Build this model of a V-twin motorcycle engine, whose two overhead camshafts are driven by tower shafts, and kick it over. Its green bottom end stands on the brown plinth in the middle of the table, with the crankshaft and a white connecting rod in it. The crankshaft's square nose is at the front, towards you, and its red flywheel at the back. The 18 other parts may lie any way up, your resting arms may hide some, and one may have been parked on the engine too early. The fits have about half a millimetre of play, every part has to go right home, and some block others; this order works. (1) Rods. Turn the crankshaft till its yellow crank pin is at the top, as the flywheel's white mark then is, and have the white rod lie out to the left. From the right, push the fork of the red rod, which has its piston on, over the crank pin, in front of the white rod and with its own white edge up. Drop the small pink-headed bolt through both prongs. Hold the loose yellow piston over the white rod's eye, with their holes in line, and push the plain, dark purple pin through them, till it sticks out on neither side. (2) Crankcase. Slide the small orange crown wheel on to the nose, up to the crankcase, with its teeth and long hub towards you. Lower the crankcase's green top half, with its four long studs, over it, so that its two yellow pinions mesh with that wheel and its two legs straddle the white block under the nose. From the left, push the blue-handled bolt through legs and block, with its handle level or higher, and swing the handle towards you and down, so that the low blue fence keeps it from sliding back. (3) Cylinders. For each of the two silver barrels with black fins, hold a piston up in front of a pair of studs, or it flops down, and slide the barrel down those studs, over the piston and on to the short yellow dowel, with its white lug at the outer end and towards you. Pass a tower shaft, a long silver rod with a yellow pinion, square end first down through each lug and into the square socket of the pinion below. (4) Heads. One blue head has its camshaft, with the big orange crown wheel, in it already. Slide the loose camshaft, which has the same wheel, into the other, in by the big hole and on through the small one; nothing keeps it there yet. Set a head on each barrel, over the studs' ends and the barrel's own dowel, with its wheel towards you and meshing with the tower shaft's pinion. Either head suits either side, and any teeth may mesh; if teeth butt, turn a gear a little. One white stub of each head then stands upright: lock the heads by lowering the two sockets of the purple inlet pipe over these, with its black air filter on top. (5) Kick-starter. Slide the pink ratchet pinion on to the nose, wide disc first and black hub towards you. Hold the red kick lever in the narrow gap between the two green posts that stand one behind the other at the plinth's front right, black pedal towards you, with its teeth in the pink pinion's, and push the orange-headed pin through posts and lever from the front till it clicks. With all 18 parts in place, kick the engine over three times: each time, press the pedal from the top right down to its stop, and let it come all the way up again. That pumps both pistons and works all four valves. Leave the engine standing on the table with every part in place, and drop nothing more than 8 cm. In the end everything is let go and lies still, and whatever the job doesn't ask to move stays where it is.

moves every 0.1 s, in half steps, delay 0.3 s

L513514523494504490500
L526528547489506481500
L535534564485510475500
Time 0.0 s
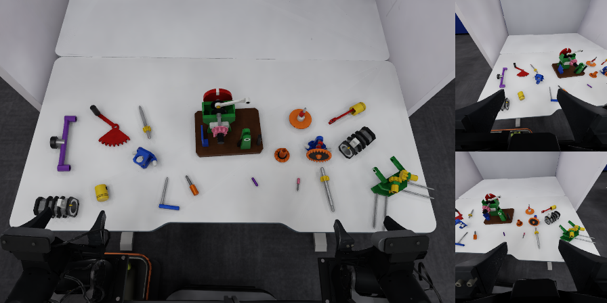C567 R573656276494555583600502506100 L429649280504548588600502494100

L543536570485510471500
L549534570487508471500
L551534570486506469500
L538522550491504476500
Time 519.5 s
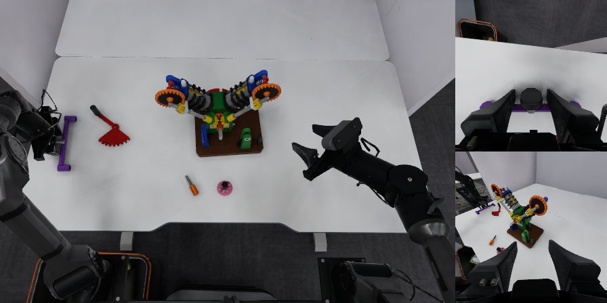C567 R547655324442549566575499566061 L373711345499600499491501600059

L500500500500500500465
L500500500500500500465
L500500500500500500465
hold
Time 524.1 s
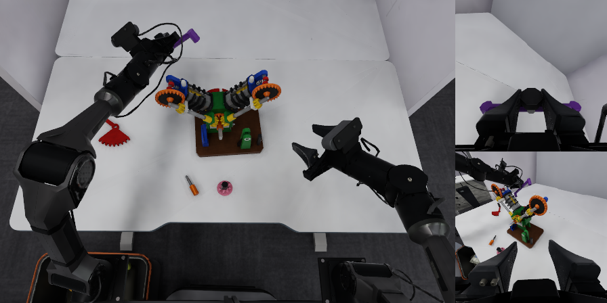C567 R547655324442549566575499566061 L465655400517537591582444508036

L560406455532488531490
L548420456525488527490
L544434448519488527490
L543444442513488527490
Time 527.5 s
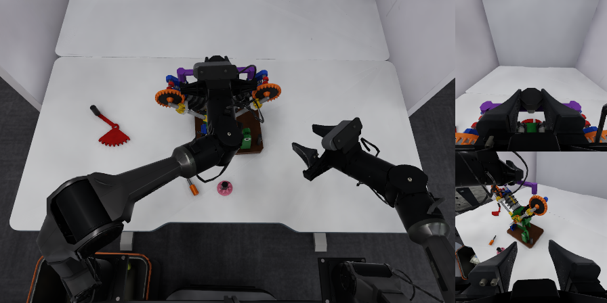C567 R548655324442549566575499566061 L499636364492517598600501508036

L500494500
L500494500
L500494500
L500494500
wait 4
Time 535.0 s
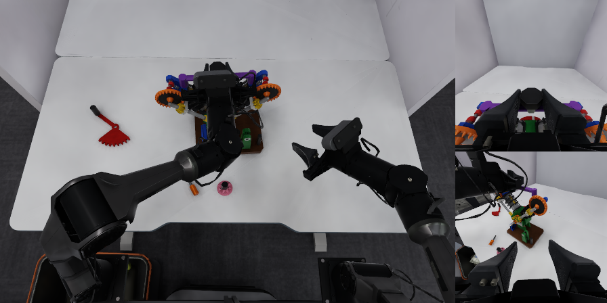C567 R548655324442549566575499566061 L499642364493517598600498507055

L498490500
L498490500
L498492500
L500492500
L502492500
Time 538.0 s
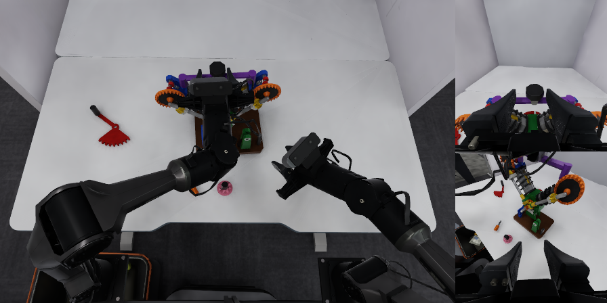C567 R534666314452568556568488573042 L497637357497516599600498504057

R462540492504490498500 L481498479490524502500
R453546488506488500500 L473504473490528504500
R445558483504484502500 L462506470488532505500
R457544488504488502500 L473506475490526504500
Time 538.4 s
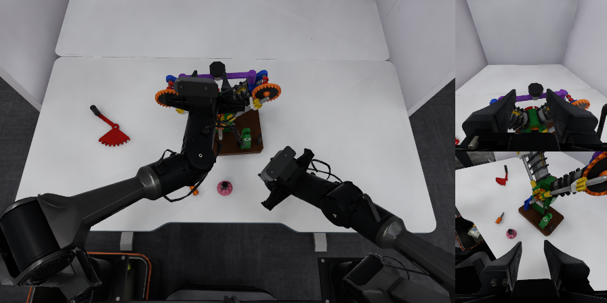C567 R528675311453571553564486576042 L495634352511521597599497489057

R458546492506486502500 L467512472488526505500
R454552494506484504500 L456518466488526507500
R448564495506480504500 L444524461486530507500
R458548494504482504500 L456520468488524507500
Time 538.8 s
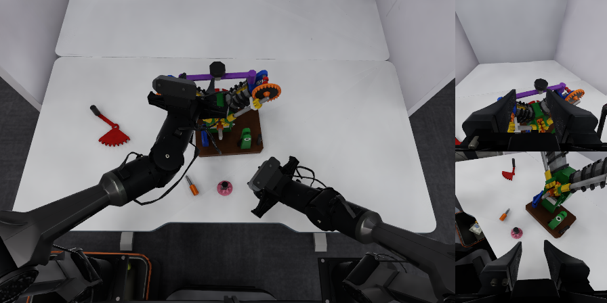C567 R521685309450571550558485580042 L488634349524526594597497476057

R458536494500480506500 L456526464488526507500
R458530494496476508500 L450532460488528507500
R452532494494470510500 L440538453484530507500
R458518498496476510500 L456534460486524505500
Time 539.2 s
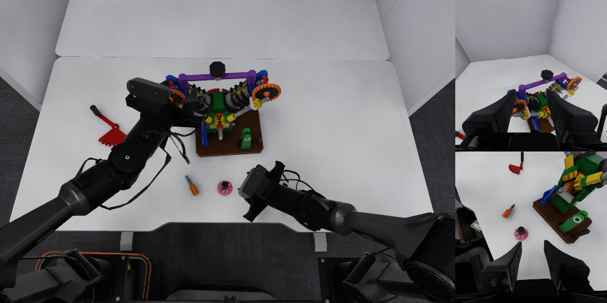C567 R515695308446571546551485585042 L478635344534531589593499464057

R466506504495476512500 L458536460490524504500
R474498507495474514500 L454540458490526502500
R476498509493470516500 L446544455490528502500
R478496503495474512500 L464532462490524502500
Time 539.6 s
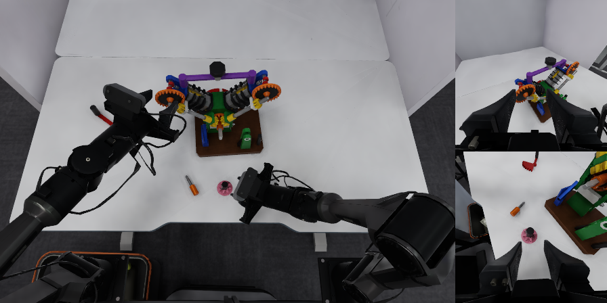C567 R510701307439571535540490591042 L468640339543539582589501454057

R482494499496482510500 L472532459492522502500
R488492499498490508500 L472530459494520502500
R492492498498494508500 L472532459494520502500
R492492500498494506500 L478528465494518502500
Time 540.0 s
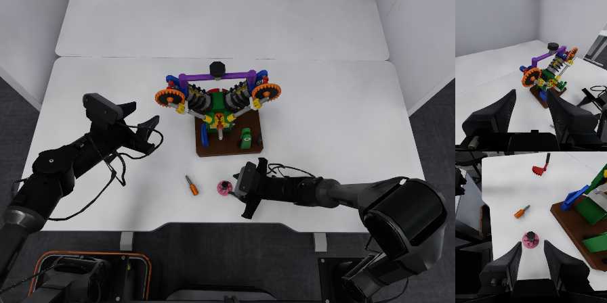C567 R508701308431568524529495596042 L459645334550544575583501445057

R492492498500494506500 L484522469496516500500
R494494498500494504500 L489518475496514498500
R496496500 L495514478496512498500
L499512480496510498500
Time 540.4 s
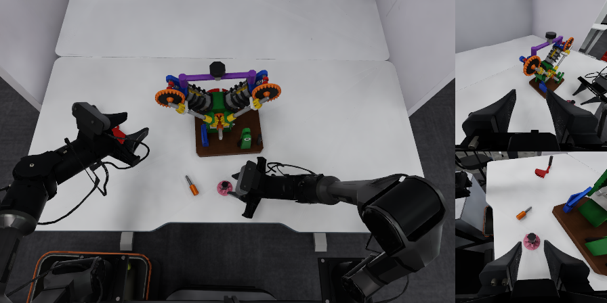C567 R507701308429567522527497596042 L452650329553547570579502439057

L499514482496510496500
L497516482496508496500
L497516482496508496500
L499514484496508496500
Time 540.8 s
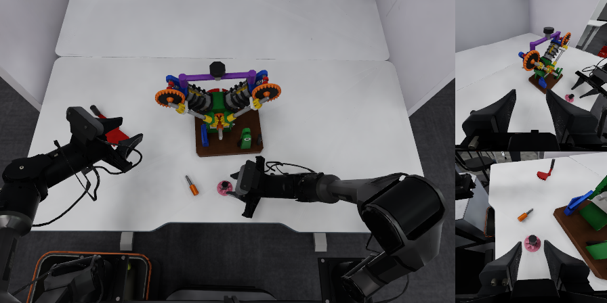C567 R507700308428566521525497597042 L450651327555548568577503436057

L503512488496508496500
L508508490496506494500
L510508492496504494500
L510506494496504494500
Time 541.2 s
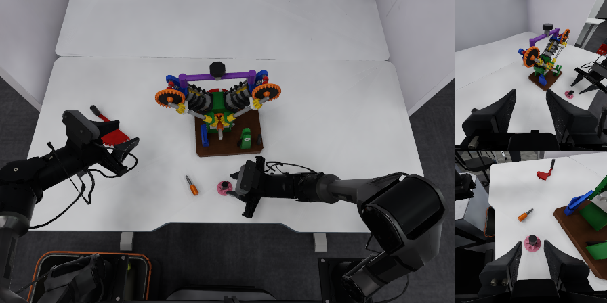C567 R507700309428566521525497597042 L448652326556549567576503435057

L510506494496504494500
L510506494496504494500
L508504494498504494500
L506502496
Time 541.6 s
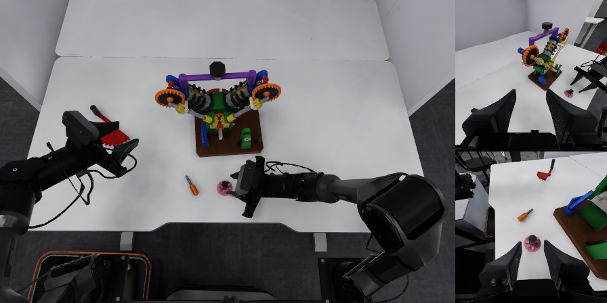C567 R507700309428566521525497597042 L448653325557549566575503434057

hold
hold
hold
hold
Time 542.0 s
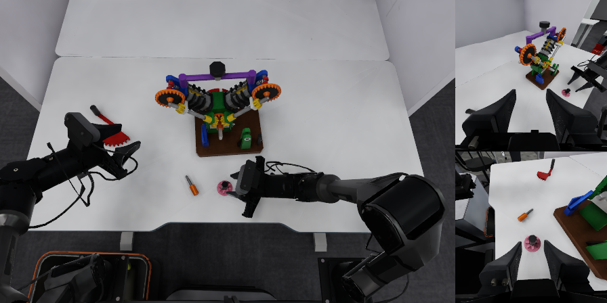C567 R507700309428566521525497597042 L449654324559549564574500433057

hold
hold
R492508502
R484514503
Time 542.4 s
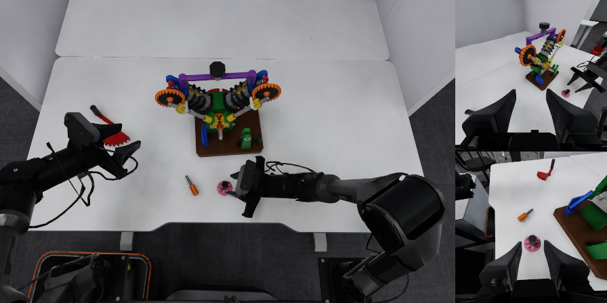C567 R507700309428566521525497597042 L449653325559548565574500433057

R480516503500498502500
R482510503
R484508503
R484508503
R486508501
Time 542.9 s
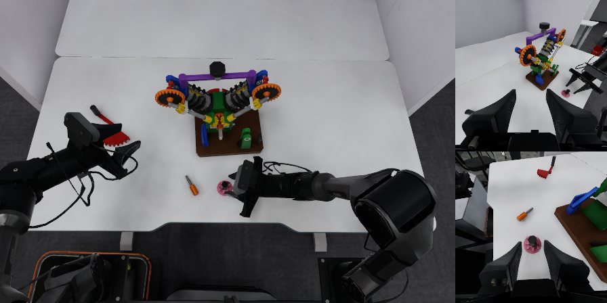C567 R505703309428566520525498597042 L449653325559548565574500433057

R484508503
R484508503
R488504503
R492500500
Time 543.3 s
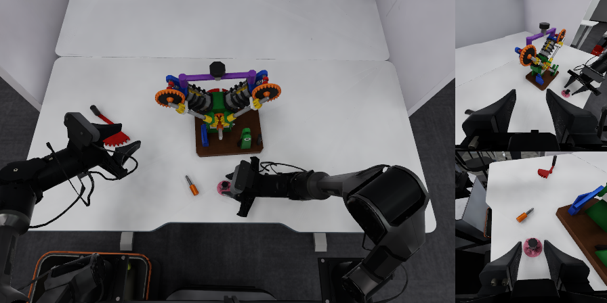C567 R503705309427566520525498597042 L449653325559549565574500433057

R494498500
R496498498
R496498498
hold
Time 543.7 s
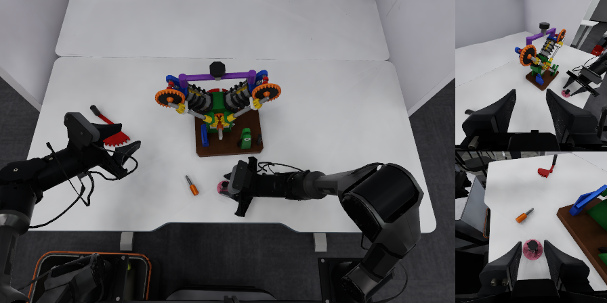C567 R502705310427566520525498597042 L449653325559548565574500433057

hold
hold
hold
R500500500498500500460
R500500500498500500460
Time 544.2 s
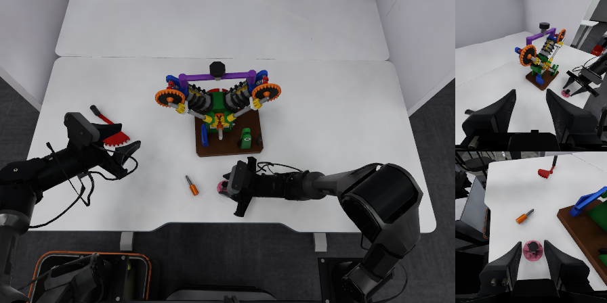C567 R502705310427566520525498597042 L449653325559548565574500433057

R500500500498500500473
R500500500500500500484
R500500500500498500484
R500500500500498500484
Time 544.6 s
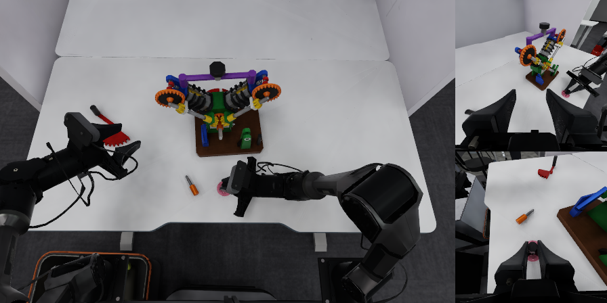C567 R502705310427565520525498597017 L449653325559548565574500433057

hold
hold
hold
hold
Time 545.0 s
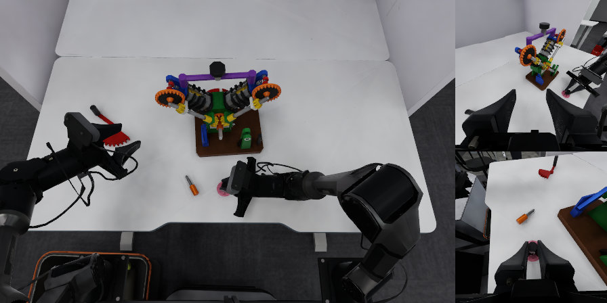C567 R501705309427566519524498597017 L449653325559548565574500433057

R500476500
R500454498
R500452500512494493490
R502462504523488487490
R504480504533482480490
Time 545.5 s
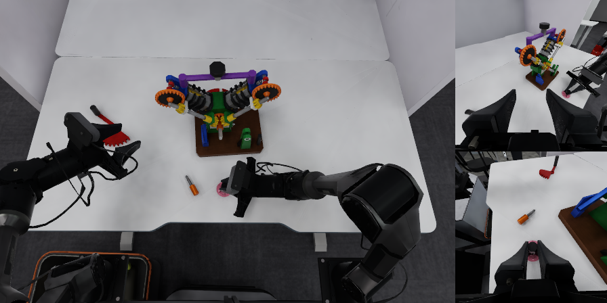C567 R501703309426565518524499597017 L449653325559548565574500433057

R504488504535478478490
R504492506537478476490
R504494508537478476490
R506496508535476476490
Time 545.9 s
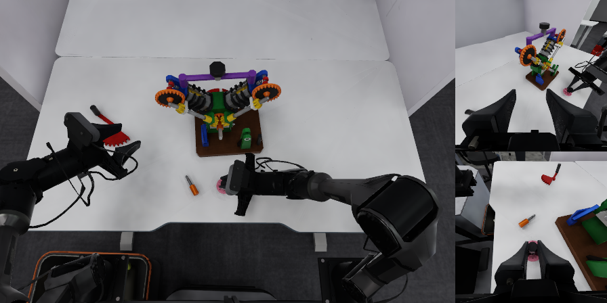C567 R501699309430568521515486598017 L449653325559548565574500433057

R506496510535476476490
R506496510535476474490
R506496510539474472490
R509496512539472470490
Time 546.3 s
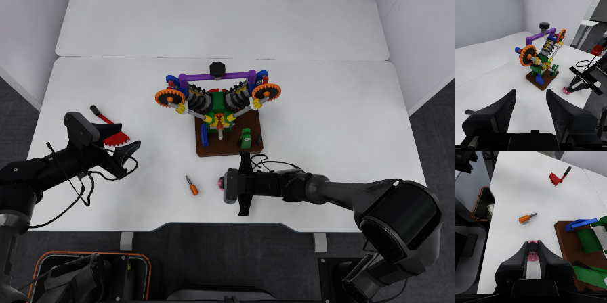C567 R502699310435572524500468595017 L449653325559548565574500433057

R509496514539472470490
R507494516537474470490
R507494516539472470490
R505492518539472470490
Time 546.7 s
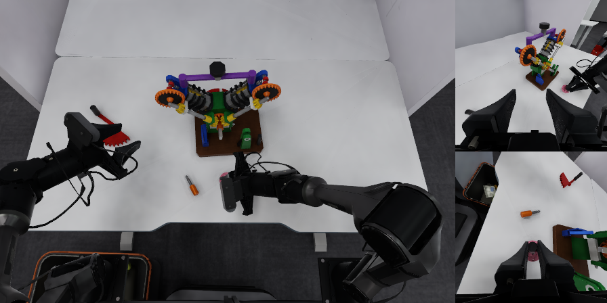C567 R502700311442576528479453586017 L449653325559548565574500433057

R505490518539470468490
R505486520537474470490
R503484520535476470490
R503482520535474468490
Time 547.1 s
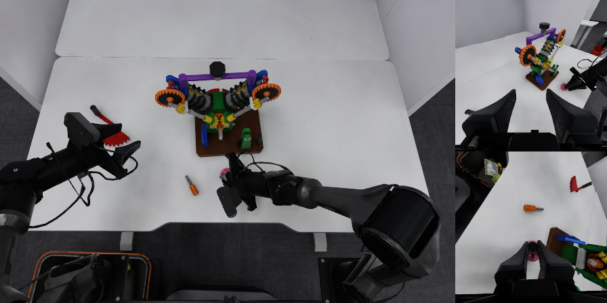C567 R502699313449579533456442569017 L449653325559548565574500433057

R501480520537474468490
R501478522536472466490
R501476522534474466490
R503474522534474466490
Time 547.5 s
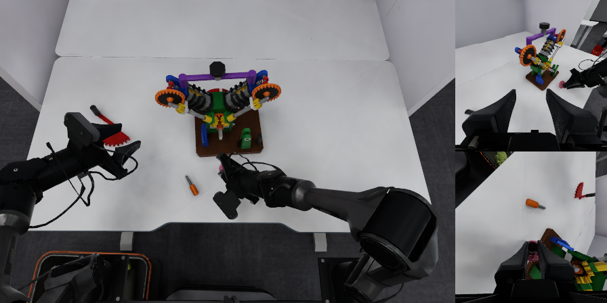C567 R502698316455580540438440551017 L449653325559548565574500433057

R503474520532476466490
R503474520531478468490
R503470522532478466490
R505470522532478464490
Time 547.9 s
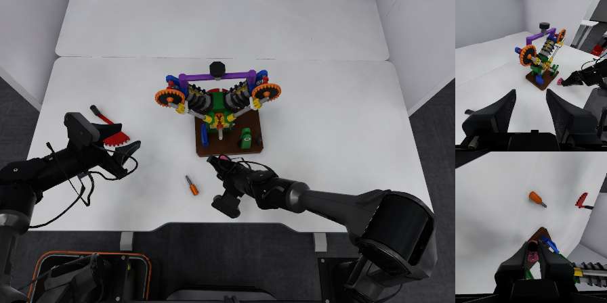C567 R500694319461579547422444528017 L449653325559548565574500433057

R507470520532476464490
R509472518528478467490
R509474514525482471490
R509476512521486477490
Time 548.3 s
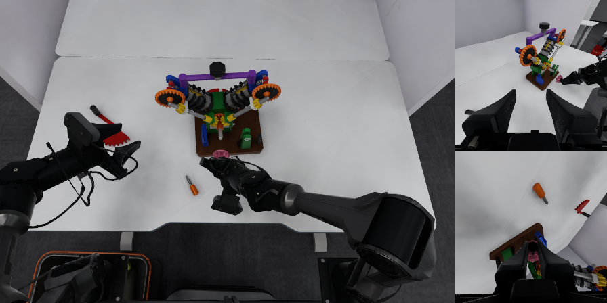C567 R499690322466576555411455508017 L449653325559548565574500433057

R509480512517490481490
R509484516511494487490
R507486520508498492490
R507490518506500496490
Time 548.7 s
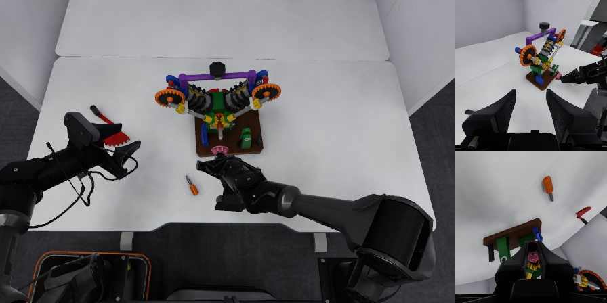C567 R499687323470575559406466495017 L449653325559548565574500433057

R509494518504502496490
R511498519
R509498516
R508498510
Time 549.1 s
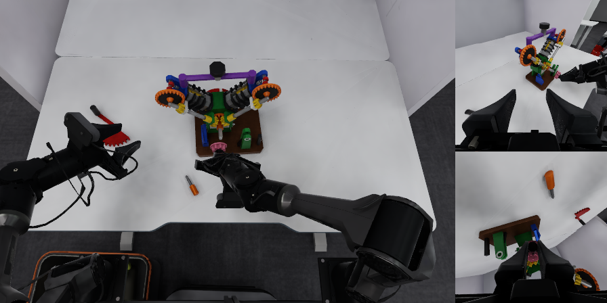C567 R499686325469573561406468491017 L449653325559548565574500433057

R508500506
R508500504
R508500504
R508500504
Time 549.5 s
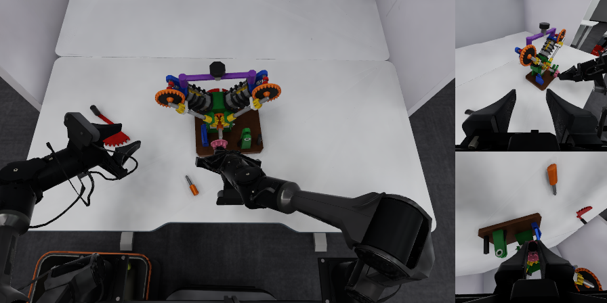C567 R499685327470573561406469491017 L449653325559548565574500433057

R506500504
R504500502
R504500502
R504500502
hold
